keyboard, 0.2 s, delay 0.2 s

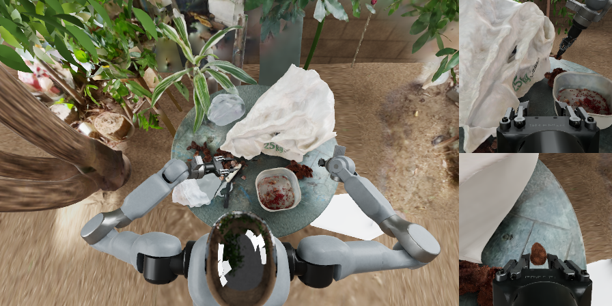R 464 1241 492, 11 90 42, 97 0 -25, 30. L 11 1127 442, 83 47 30, 34 0 -94, 47. Camera 1313, -1 91 41, 100 2 0

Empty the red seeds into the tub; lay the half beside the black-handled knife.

R> a15 r12 s9 i2 q8 x6 L> d16 f4 s4 e5 x1
